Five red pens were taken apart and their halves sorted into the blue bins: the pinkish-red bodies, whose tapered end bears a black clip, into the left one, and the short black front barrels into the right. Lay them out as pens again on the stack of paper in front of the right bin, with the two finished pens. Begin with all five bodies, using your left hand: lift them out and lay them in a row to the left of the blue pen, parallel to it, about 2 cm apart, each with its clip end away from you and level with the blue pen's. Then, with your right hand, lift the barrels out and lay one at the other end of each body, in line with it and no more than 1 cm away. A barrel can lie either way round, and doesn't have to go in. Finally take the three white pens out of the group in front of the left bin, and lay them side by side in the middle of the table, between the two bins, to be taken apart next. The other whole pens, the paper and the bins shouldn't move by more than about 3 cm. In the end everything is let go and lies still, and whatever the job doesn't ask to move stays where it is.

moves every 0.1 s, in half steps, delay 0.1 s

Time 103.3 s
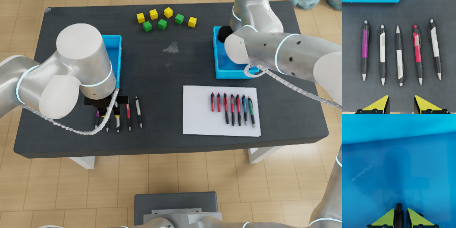C568 R572739417500600499512501599009e602611310 L452712332501600500600499504023e379594248

R487414476502524501491
R472412450502532501491
R464420424502538501491
R458444398502544501491
R458462384500550500491
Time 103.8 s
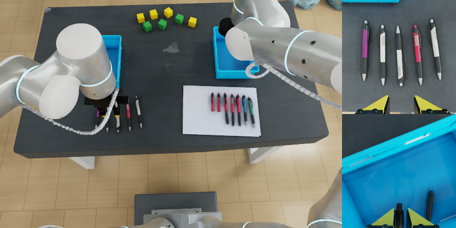C568 R566722403499600501546500589009e601599299 L452712332501600500600499504023e379594248

R458480378498554499491
R459490381499556497491
R459496381499554497491
R459500381499554497491e477460430
R461506382500554500491e476464432
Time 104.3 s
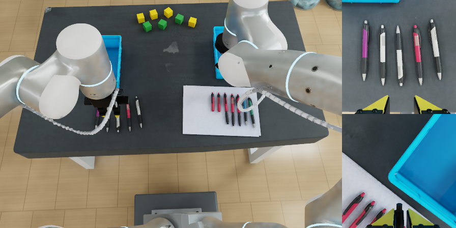C568 R557720378500600500583500556009e595587284 L452712332501600500600499504023e379594248

R462512380500552500491
R469528379499550497491
R470538381499546497491
R488560405497536497491
R501572430497528497491
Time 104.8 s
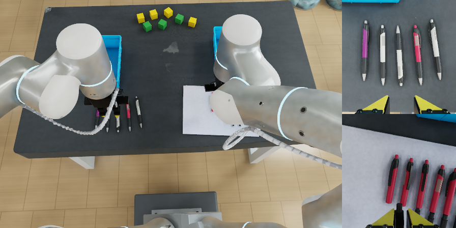C568 R548726351498600501599501511009e587581270 L452712332501600500600499504023e379594248

R511572461497520497491
R515564481497512497491
R513546495499506497491
R512534497
R505522498
